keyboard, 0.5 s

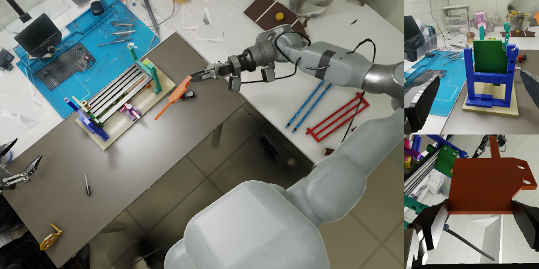R -33 844 397, -94 -1 -33, 18 -85 -49, 68. L -481 861 197, 53 17 83, 84 -1 -54, 83. Camera 1074, 0 96 26, 100 0 0

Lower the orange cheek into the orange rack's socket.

R> a60 r15 s1 i33 q18 l7 x41
